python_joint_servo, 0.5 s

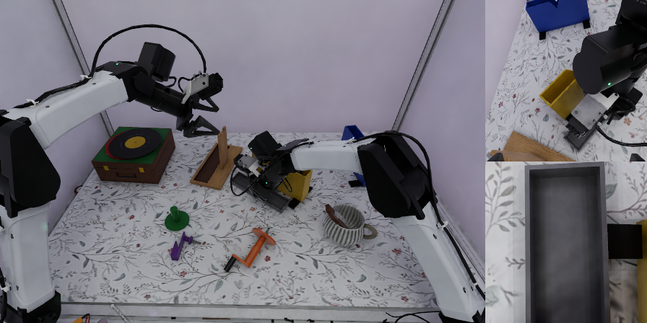R joints 42 136 107 -32 4 -13, 431 -30 18, 37 26 -89, 78 -61 15, 47. L joints -25 114 115 -47 39 52, 430 90 281, 23 -79 -57, -96 -9 -26, 77. Camera -166 -6 654, 76 3 -65, 3 -100 -2
right.servo_j([0.728, 2.380, 1.869, -0.559, 0.076, -0.231])
right.gripper.move(0.047)
left.servo_j([-0.431, 1.988, 2.006, -0.814, 0.677, 0.912])
left.gripper.move(0.077)

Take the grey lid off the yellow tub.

right.servo_j([0.742, 2.366, 1.941, -0.681, -0.134, -0.490])
right.gripper.move(0.004)
